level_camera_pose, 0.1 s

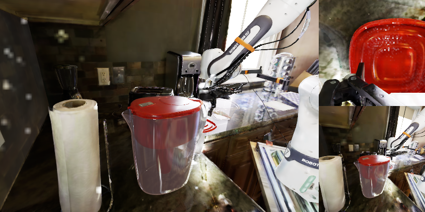R 246 354 741, 3 100 -1, -82 1 -57, 88. Camera 399, 1 36 93, 100 -3 0
R562589435503600499418501443088

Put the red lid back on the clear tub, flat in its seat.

R559586436500600500417500445088
